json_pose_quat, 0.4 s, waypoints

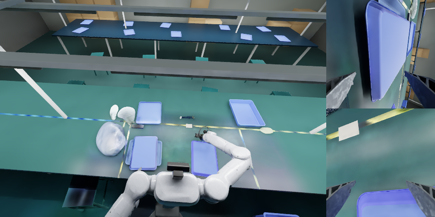R 523 -281 56, 44 13 -89, -19 -96 -23, 82. L 154 256 68, 85 -8 -51, 52 3 86, 83. Camera -122 73 1276, 64 3 -77, 6 -100 1
{"right": {"position": [0.523, -0.281, 0.056], "rotation": [0.092, -0.965, 0.118, -0.216], "gripper": 0.082}, "left": {"position": [0.154, 0.256, 0.068], "rotation": [0.377, 0.621, 0.609, 0.318], "gripper": 0.083}}

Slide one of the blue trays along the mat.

{"right": {"position": [0.523, -0.281, 0.049]}, "left": {"position": [0.159, 0.256, 0.062], "rotation": [0.380, 0.619, 0.611, 0.315], "gripper": 0.054}}
